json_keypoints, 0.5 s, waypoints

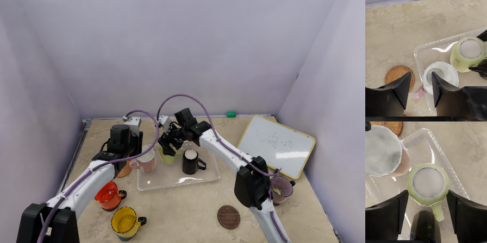R 484 80 114, 30 68 -67, 92 -40 0, 71. L 454 216 161, 82 -12 -55, -17 -99 -3, 37. Camera -50 45 837, 69 -4 -73, -5 -100 1
{"right": {"points": [447.6, -2.0, 193.5, 442.0, 98.2, 113.6, 525.2, 61.8, 113.8]}, "left": {"points": [355.5, 230.8, 227.1, 449.6, 187.9, 159.8, 459.2, 244.3, 161.7]}}

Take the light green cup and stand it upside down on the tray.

{"right": {"points": [443.8, -8.2, 186.4, 458.3, 86.5, 110.0, 504.1, 66.5, 110.2]}, "left": {"points": [355.3, 229.6, 226.9, 450.4, 187.8, 160.3, 459.5, 244.3, 162.4]}}
